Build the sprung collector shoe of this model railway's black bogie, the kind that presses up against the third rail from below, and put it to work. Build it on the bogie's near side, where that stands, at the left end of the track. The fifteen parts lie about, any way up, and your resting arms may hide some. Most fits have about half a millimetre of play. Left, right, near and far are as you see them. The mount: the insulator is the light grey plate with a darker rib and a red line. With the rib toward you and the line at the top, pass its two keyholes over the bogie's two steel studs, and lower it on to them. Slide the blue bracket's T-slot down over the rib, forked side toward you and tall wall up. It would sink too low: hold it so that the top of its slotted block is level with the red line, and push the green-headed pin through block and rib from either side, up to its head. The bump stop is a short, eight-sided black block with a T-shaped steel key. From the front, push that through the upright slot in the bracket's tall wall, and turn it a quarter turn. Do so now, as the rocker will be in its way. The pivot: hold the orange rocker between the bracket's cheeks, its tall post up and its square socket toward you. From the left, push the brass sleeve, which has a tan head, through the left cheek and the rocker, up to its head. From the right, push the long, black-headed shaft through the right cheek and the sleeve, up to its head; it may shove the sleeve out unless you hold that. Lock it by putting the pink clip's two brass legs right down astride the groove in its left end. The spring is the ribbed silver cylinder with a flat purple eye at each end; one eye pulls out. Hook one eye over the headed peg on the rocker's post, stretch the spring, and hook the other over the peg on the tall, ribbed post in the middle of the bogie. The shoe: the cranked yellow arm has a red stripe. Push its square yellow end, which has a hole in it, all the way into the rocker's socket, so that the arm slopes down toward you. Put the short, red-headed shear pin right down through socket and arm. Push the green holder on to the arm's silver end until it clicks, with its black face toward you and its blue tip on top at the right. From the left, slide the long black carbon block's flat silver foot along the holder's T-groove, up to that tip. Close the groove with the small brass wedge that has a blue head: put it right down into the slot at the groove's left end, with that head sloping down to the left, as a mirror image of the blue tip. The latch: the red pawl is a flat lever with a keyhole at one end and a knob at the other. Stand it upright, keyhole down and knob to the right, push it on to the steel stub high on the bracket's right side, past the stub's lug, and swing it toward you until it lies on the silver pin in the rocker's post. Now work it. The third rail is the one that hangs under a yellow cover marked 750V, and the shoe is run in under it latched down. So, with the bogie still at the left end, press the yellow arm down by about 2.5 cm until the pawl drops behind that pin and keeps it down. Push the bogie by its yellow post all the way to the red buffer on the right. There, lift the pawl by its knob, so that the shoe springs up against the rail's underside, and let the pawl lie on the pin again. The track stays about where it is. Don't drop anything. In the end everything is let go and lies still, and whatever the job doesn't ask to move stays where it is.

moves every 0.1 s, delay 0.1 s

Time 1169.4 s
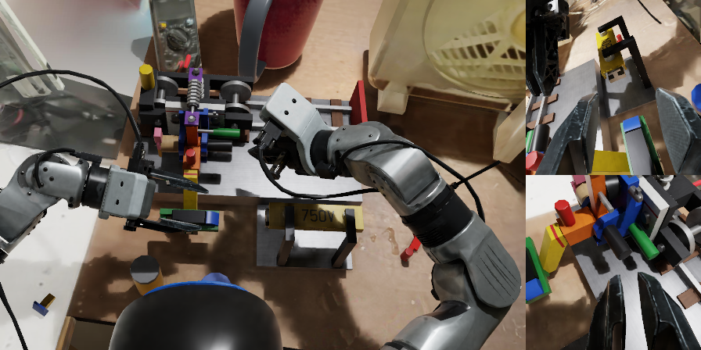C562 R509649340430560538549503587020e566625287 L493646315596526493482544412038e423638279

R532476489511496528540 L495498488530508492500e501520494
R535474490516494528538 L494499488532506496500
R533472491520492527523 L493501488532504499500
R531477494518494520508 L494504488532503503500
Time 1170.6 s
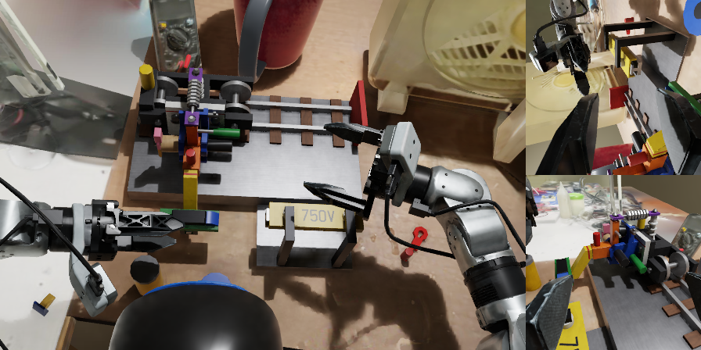C562 R527638332407510535535498594081e576632270 L486644307595530513469595506038e419645268

R504503502498502500500 L476515500526491520500
R504503502498502499500 L471518498524491523500
R504503502497503499500 L468519498523491525500
R504503502497503499500 L464523496520492527500
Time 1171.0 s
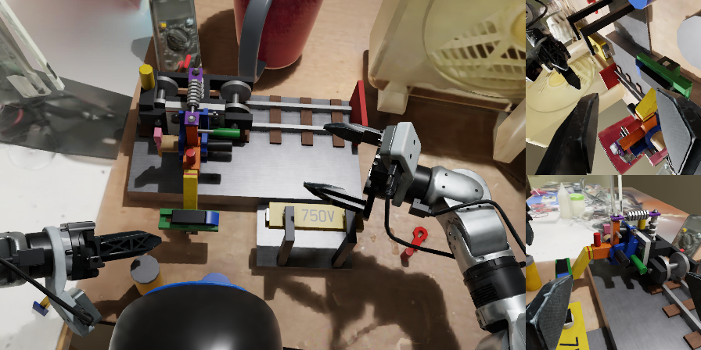C562 R527638332407509534534498594081e576632270 L477648305585542532448580531038e417646260

R504503502497502499500 L461526494518492529500
R505503502498502499500 L456529489513494532500
R505503502498502499500 L453531485510495534500
R504503502498503499500 L452529481505496533500
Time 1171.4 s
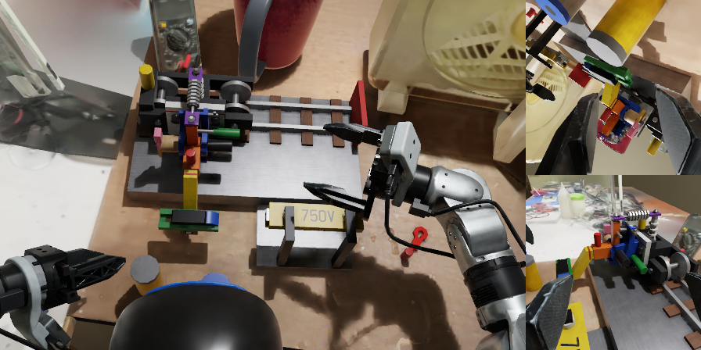C562 R527638332407510534534498594081e576632270 L464656302565558548424551541038e417649251

R504504502498503499500 L453526478502497532500
R504504502498502499500 L455521476500498529500
R504503503498502499500 L455517476499498529500
R505503503498502499500 L459510480499499526500
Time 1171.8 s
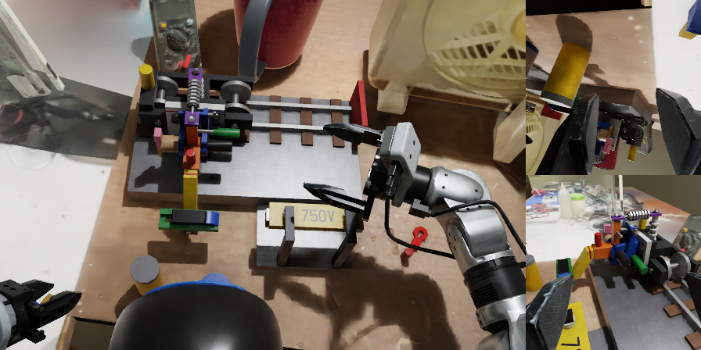C562 R527638332407509534534498594081e576632270 L450664294542575551411522540038e417645240

R504504502497503499500 L464505482498500524500
R504505502497502499500 L476503489498499516500
R503504501497502499500 L486503495498499509500
R504504502497502499500 L494504498498499503500
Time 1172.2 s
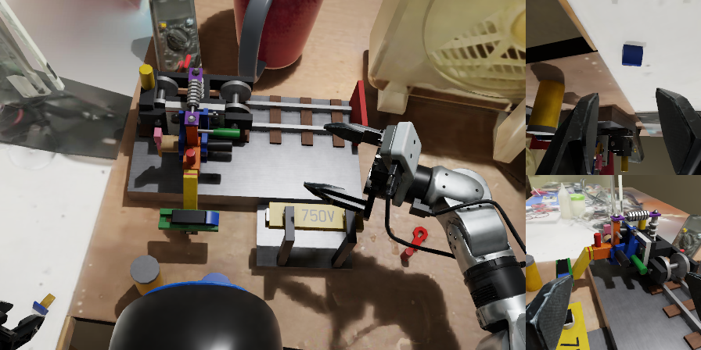C562 R527638332407509534534498594081e576632270 L440665288525582552409502541038e417638232

R504504502497503499500 L496506497497499502500
R504504502498502499500 L495507496496498502500
R504503502498502499500 L496507496496498502500
R504503502498502499500 L496507496496498502500
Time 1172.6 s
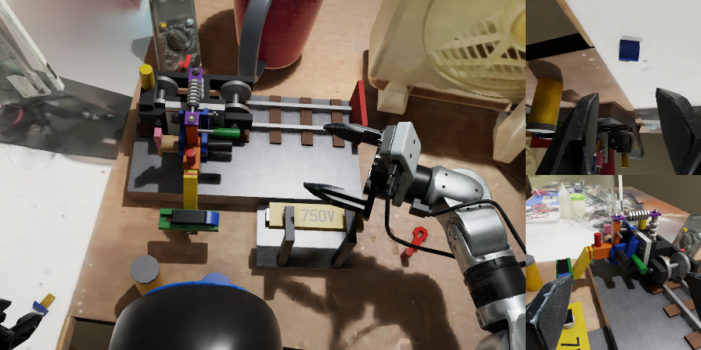C562 R527638332407509534534498594081e576632270 L440664289524581553409501541038e417638232

R504504502498503499500 L497507497496499502500
R504503502498503499500 L497506497496499501500
R504503502498502499500 L497506497496499501500
R504503502498502499500 L497507497496499501500
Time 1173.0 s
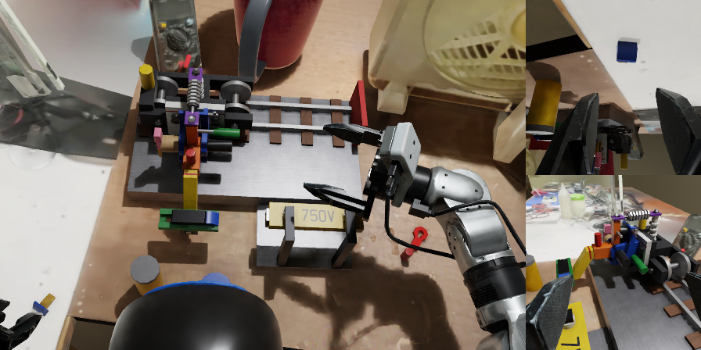C562 R527638332406509534534498594081e576632270 L440664289524582553409500541038e417638232

R504503502498502499500 L497507497496499501500
R504503503498503499500 L496507497496498501500
R504503502498502499500 L496508496496498502500
R504503502498502499500 L496507496496498501500
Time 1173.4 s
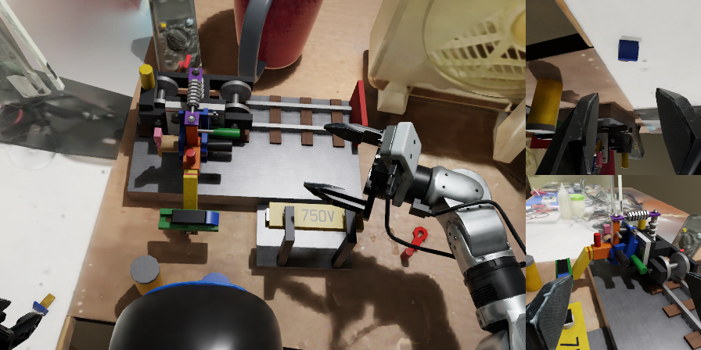C562 R527638332407509534534498594081e576632270 L440664289524582553409500541038e417638232

R504503502498502499500 L497507496496499501500
R504503503498503499500 L497507496496499501500
R504503502498503499500 L496507496496498502500
R504503502498502499500 L496508496496498502500
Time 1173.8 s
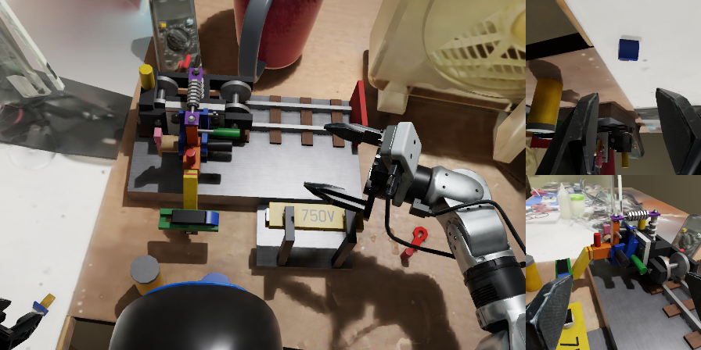C562 R527638332407509534534498594081e576632270 L440664289524581553409501541038e417638232

R504503502498502499500 L497507496496499501500
R504504502497502499500 L498506497496499501500
R504504502497502499500 L497507496496499501500
R504503502498502499500 L496507496496498501500
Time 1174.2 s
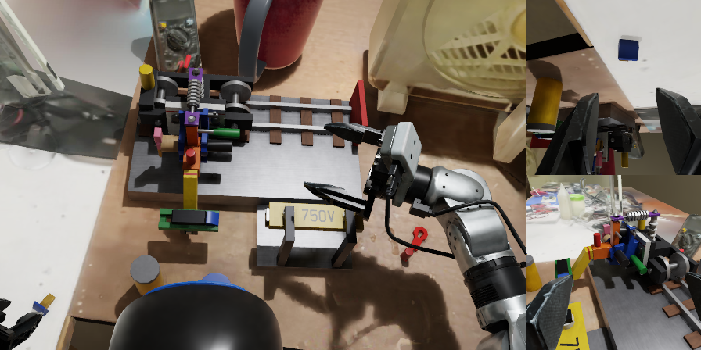C562 R527638332407509535535498594081e576632270 L440664289524582553409500541038e417638232

R504503502498502499500 L497507497496498501500
R504503503498503499500 L496508496495498502500
R504503503498503499500 L497506497496499501500
R504503502498502499500 L497505498497499500500
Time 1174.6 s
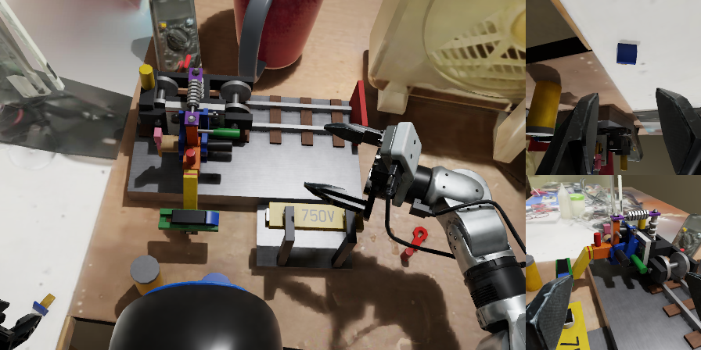C562 R527638332407509534534498594081e576632270 L440665289523582552409500541038e417638232

R504503502498502499500 L497506497497499501500
R504503502498502499500 L495507496496498502500
R504503502498502499500 L496508496496498502500
R504503502498502499500 L496507496496498502500
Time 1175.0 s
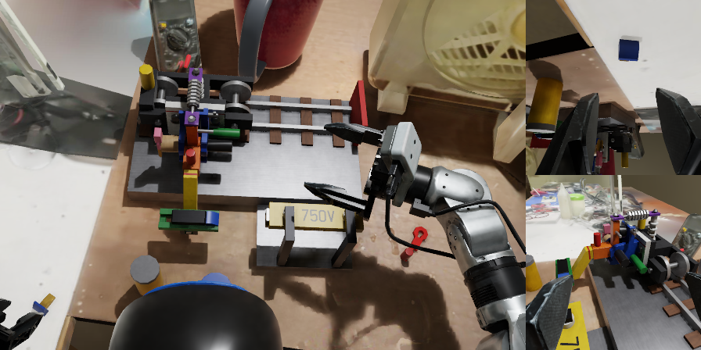C562 R527638332407509534534498594081e576632270 L440664289524581553409500541038e417638232

R504503502498502499500 L497507496496499501500
R504503503498503499500 L498506497496499501500
R504503503498503499500 L497507496496499501500
R503503502498502499500 L496507497496499501500
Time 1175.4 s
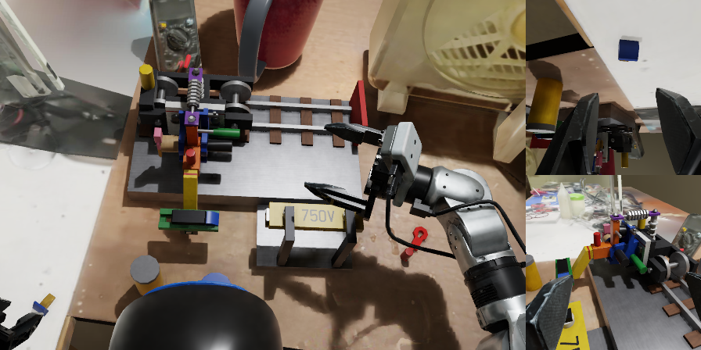C562 R527638332407509535535498594081e576632270 L440664289524582553409500541038e417638232

R503503501 L497507497496498501500
R503503501 L495508496495498502500
R503503501 L497507496496499501500
R503503501 L498505498497499501500
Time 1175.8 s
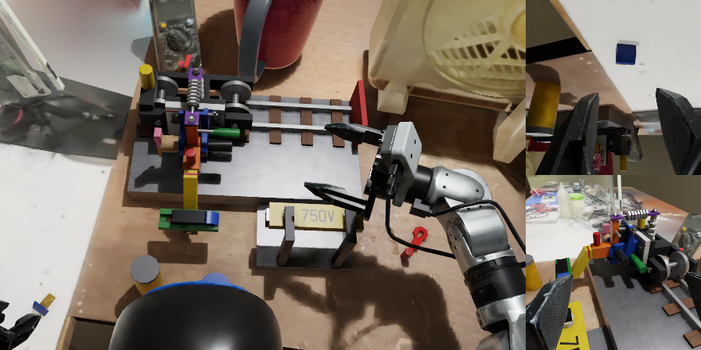C562 R527638332407510535535499594081e576632270 L440664289524582552409500541038e417638231

R503503502 L496507497496498502500
R502503501 L497507497496499501500
R502502501 L498505498
R502501501 L497506497497498501500
